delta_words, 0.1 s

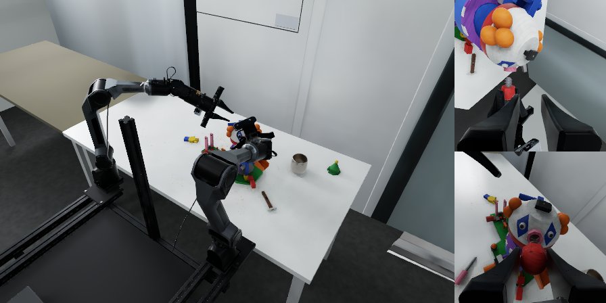R 85 698 923, -12 50 86, 93 -25 27, 31. L 7 632 988, 86 51 -2, 44 -72 54, 26. Camera 948, 0 63 77, 100 -1 0

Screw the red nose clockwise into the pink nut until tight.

R right 3 down 3 away 2 cw 1 tipleft 1 close 14 L right 0 close 1
